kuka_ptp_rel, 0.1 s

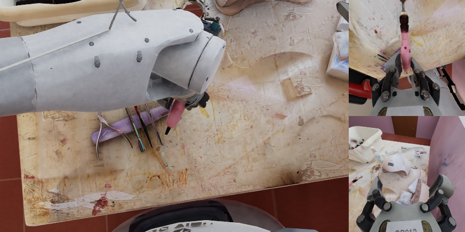R joints -107 -59 119 -127 -44 -15 49, 455 -344 194, 93 25 -29, 26 -97 -1, 126. L joints -10 -86 26 -89 -36 38 -55, 357 -20 65, 2 2 -100, -55 -84 -3, 22. Camera 143 -20 859, 23 2 -97, -15 -99 -6

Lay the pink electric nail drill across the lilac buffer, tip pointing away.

L: PTP_REL {A1 1.79, A2 2.33, A3 -1.64, A4 -1.43, A5 -6.41, A6 7.61, A7 6.66}
L: GRIP(10.3)
